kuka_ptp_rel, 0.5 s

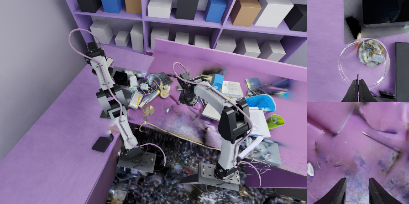R joints 35 117 99 -65 9 44, 359 -12 89, 18 -7 -98, -17 -98 4, 24. L joints 36 121 125 -71 -1 40, 398 518 197, 32 24 -92, -3 -96 -27, 1. Camera -121 114 831, 52 10 -85, 18 -98 0

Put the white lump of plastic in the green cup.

R: PTP_REL {A1 5.12, A2 13.06, A3 17.16, A4 -6.36, A5 -4.81, A6 1.46}
R: GRIP(25.6)
L: PTP_REL {A1 0.04, A2 -0.02, A3 -0.05, A4 0.12, A5 0.00, A6 0.00}
L: GRIP(0.0)
